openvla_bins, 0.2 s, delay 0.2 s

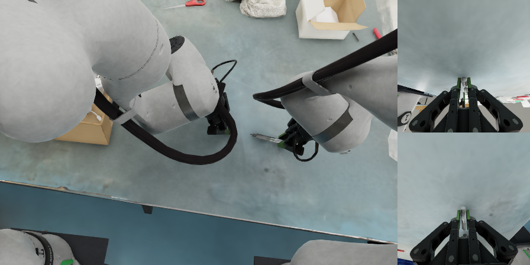R 245 25 924, -32 34 88, -24 87 -43, 15. L 82 -15 927, 42 49 77, 23 -87 43, 16. Camera 850, 8 -42 -91

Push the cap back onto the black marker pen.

122 126 128 128 128 128 0 128 129 128 128 128 128 0
